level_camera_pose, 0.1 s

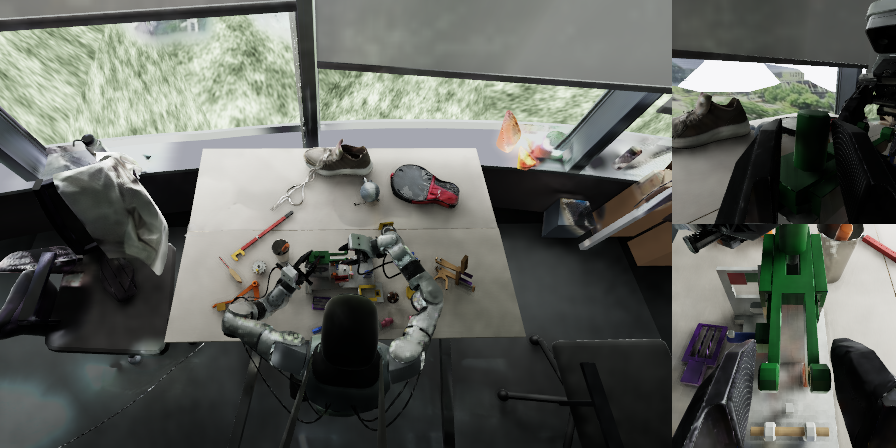R 45 1012 407, -86 51 -6, -7 0 100, 41. L -45 987 397, 64 -30 71, 75 1 -67, 27. Camera 1154, 2 89 46, 100 -2 0
R511753352414551494493500600041 L489747349564470571575501433027

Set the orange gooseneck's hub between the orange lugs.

R511753352414551495494500600040
